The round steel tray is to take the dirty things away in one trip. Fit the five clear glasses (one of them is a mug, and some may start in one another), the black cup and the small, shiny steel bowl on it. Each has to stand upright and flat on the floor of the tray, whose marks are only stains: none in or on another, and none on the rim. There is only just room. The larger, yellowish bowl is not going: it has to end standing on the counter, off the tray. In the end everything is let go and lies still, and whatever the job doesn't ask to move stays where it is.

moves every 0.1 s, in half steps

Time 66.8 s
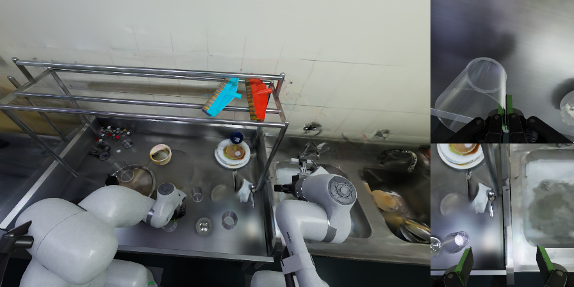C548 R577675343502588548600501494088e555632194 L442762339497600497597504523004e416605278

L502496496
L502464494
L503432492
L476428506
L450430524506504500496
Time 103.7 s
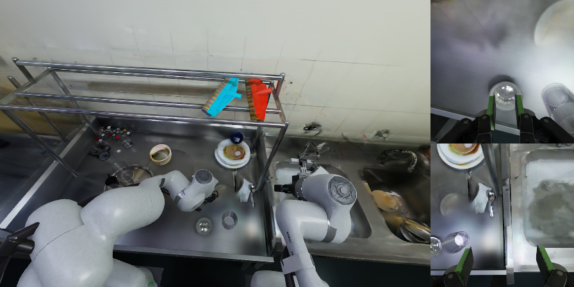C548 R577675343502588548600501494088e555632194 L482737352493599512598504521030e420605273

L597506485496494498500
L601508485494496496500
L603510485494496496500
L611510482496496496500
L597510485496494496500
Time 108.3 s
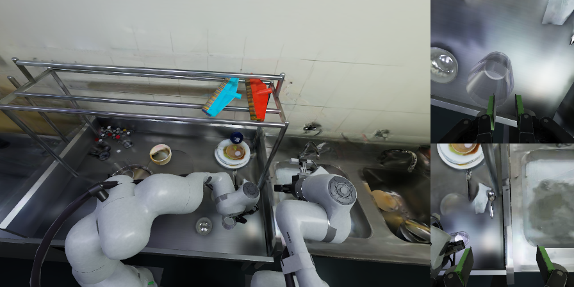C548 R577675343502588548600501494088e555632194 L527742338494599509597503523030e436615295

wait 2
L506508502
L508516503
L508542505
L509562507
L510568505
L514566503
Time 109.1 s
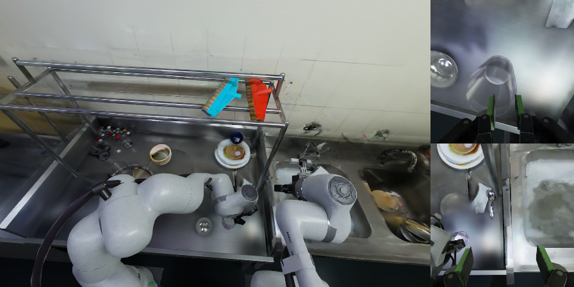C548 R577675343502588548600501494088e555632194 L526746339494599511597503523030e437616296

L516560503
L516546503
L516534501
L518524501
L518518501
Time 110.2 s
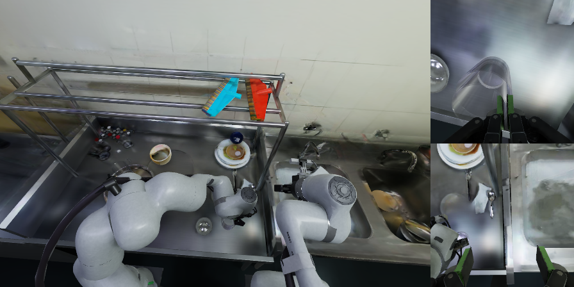C548 R577675343502588548600501494088e555632194 L528752340495599510597502523007e440619300

L504508502498500502493
L498508500498500502493
L496508498498500502493
L496508498
L496508498
L496508498
L496508498
L496500498
L496492498
L496474496
L496456494
L496456494
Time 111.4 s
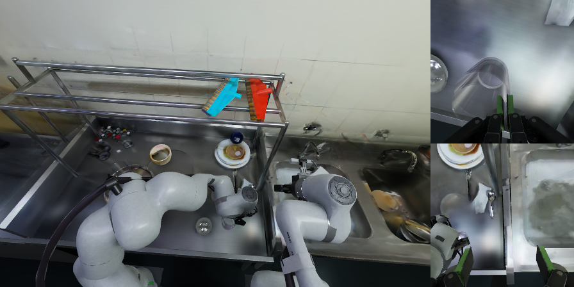C548 R577675343502588548600501494088e555632194 L528752340495599510597503523007e440619300

L495458492
L495462490
L493464488
L491468491
L489476493
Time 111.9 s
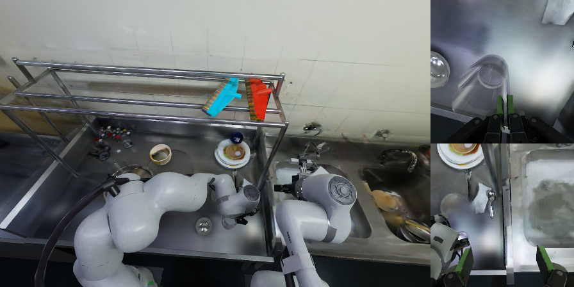C548 R577675343502588548600501494088e555632194 L529748339494599509597503523007e440618299

L488486497
L488498499
L490508499
L494510498
L500508498
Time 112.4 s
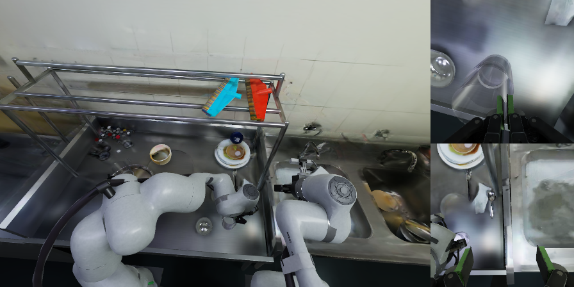C548 R577675343502588548600501494088e555632194 L527747339494599509597504523007e438617297

L504504498
L506502500
L506502502
L506502502
L506502502
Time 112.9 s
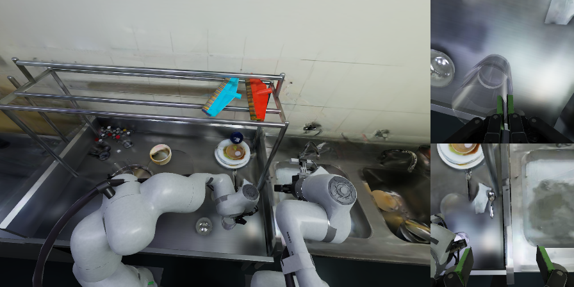C548 R577675343502588548600501494088e555632194 L527747339494599509597504523007e438616297

L504502502
hold
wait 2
L502456496
L501408490
L499362488
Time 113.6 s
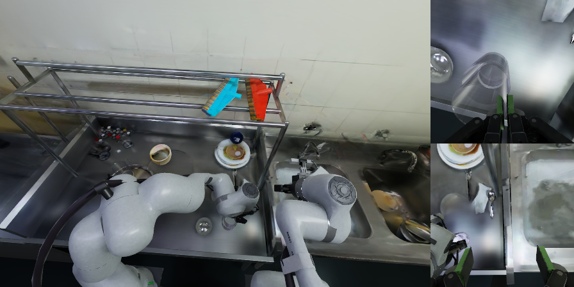C548 R577675343502588548600501494088e555632194 L529743338496600507597502524007e437615295

L493328486
L460364497504502504493
L428414507504502504493
L401466517
L407496515
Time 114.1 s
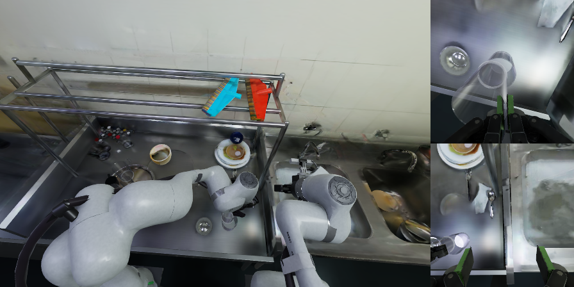C548 R577675343502588548600501494088e555632194 L522724338496600508597502523007e429608283

L405506517
L409502516
L403498519
L417492516
L413488518
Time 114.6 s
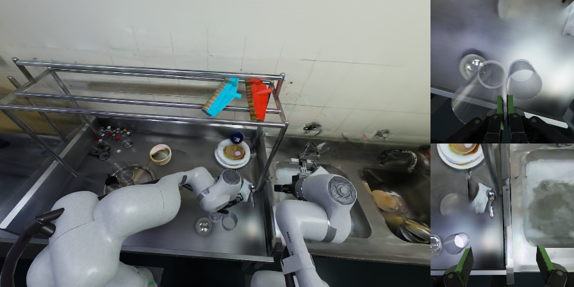C548 R577675343502588548600501494088e555632194 L506727342495600507597504523007e424606276

L411488518
L403490519
L419490516
L415492516
L415492516
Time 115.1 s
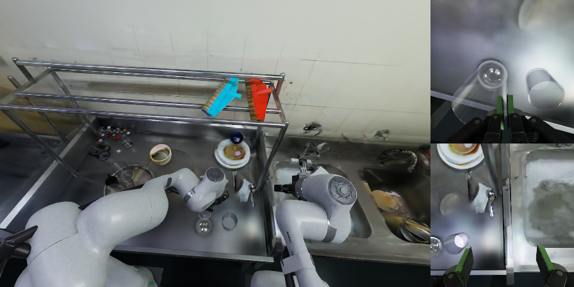C548 R577675343502588548600501494088e555632194 L491728345495600507597504523007e419605270

L407494519
L421492516
L419492516
L417492516
L409494516
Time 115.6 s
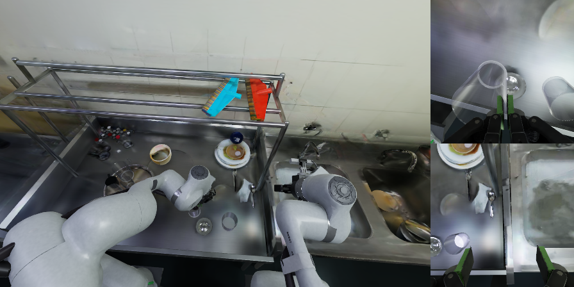C548 R577675343502588548600501494088e555632194 L478730348494600507597504523007e416604265

L423492513
L421492514
L419492516
L411494518
L425492515
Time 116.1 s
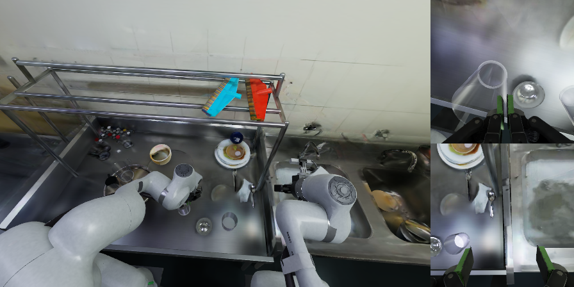C548 R577675343502588548600501494088e555632194 L462731352494600507597504523007e413604261

L421492516
L419494516
L411494518
L423494515
L421494518
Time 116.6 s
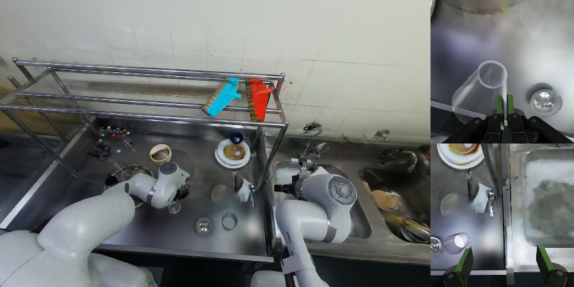C548 R577675343502588548600501494088e555632194 L446733355496600507597503524007e410604259

L417494518
L407494520504502504493
L419492518504502504493
L415492520506504506493
L411494520506504506493
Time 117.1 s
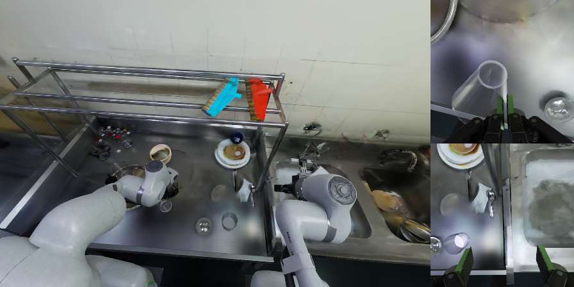C548 R577675343502588548600501494088e555632194 L432735359497600507597501525007e409604259

L403496523506504506493
L417494518504504506493
L413496520504504506493
L411496522502504506493
L403500525502504506493
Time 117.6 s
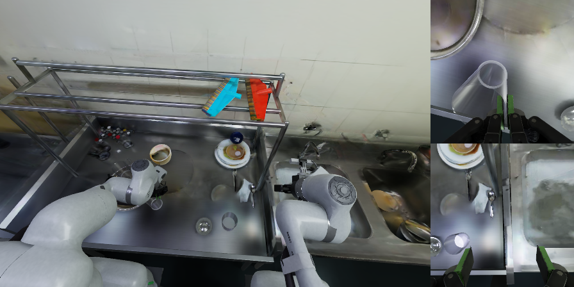C548 R577675343502588548600501494088e555632194 L417735362497600508597501525007e407604260

L417500522502504506493
L415504524502504506493
L414508526500506506493
L404512529500506506493
L416512528498504506493
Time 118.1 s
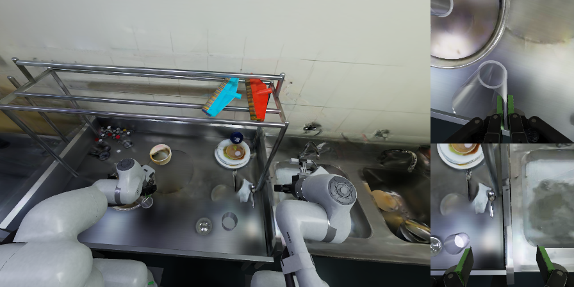C548 R577675343502588548600501494088e555632194 L404736364497600510597500525007e406604261

L412512532498504506493
L410512536498504506493
L403512541498504506493
L412512536499504508493
L418512534499504508493
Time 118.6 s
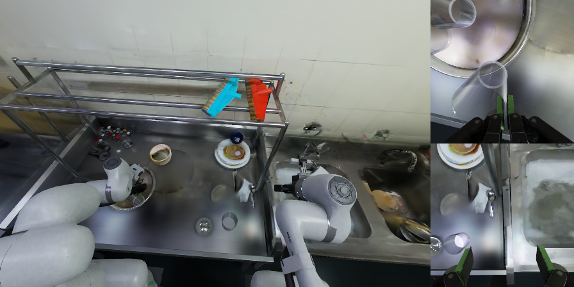C548 R577675343502588548600501494088e555632194 L388738367498599510597500525007e404604267

L430510531499504508493
L436508529496504506493
L442508528496504506493
L448506526496504506493
L456506523498504506493
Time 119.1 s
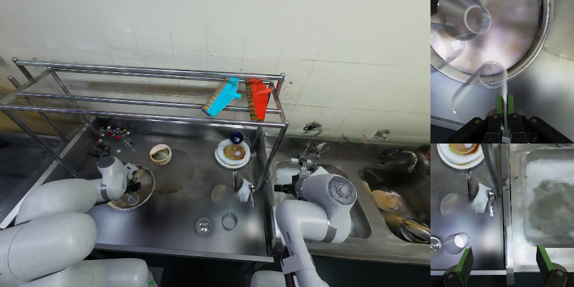C548 R577675343502588548600501494088e555632194 L380739369497599510597501525007e403604272

L461504521498504506493
L465504518498504504493
L465504518498504504493
L465504518
L469502518
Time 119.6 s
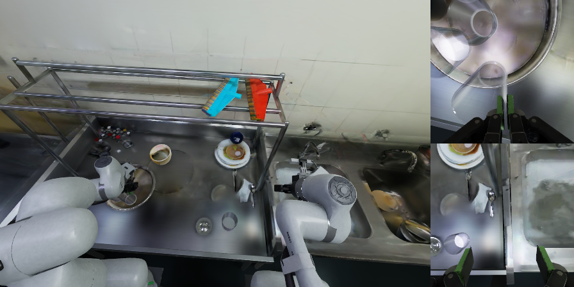C548 R577675343502588548600501494088e555632194 L376740370496599510597501524007e402604274

L475502518
L481502517
L485500517
L487500515
L487500515
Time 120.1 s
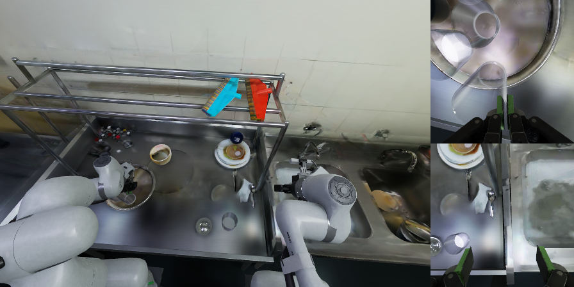C548 R577675343502588548600501494088e555632194 L375740371496599510597502524007e402604275

L489502513
L491502509
L496502504
hold
hold
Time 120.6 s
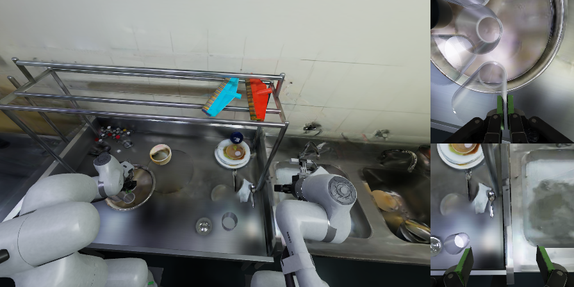C548 R577675343502588548600501494088e555632194 L373741373495599509597502523007e402605278

L504498498
L504496496
L504496496
L502496496
L502496496
